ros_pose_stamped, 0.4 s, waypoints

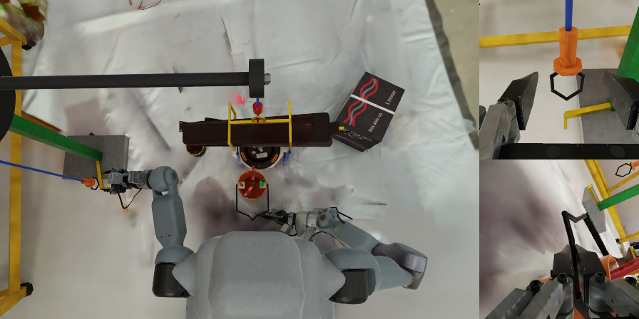R 160 -6 130, 12 95 -28, 45 20 87, 6. L 282 627 326, 0 94 -33, 100 0 0, 58. Camera 127 -7 1591, 19 7 -98, 1 -100 -6
right_pose: {position: {x: 0.1603, y: -0.0063, z: 0.1301}, orientation: {x: -0.224, y: -0.769, z: -0.592, w: 0.092}}
right_gripper: {position: 0.0060}
left_pose: {position: {x: 0.2822, y: 0.6266, z: 0.3261}, orientation: {x: -0.576, y: -0.576, z: -0.412, w: 0.409}}
left_gripper: {position: 0.0581}

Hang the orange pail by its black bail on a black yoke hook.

right_pose: {position: {x: 0.1661, y: -0.0066, z: 0.1657}, orientation: {x: -0.308, y: -0.751, z: -0.548, w: 0.202}}
right_gripper: {position: 0.0000}
left_pose: {position: {x: 0.2820, y: 0.6267, z: 0.3263}, orientation: {x: -0.577, y: -0.575, z: -0.412, w: 0.409}}
left_gripper: {position: 0.0591}
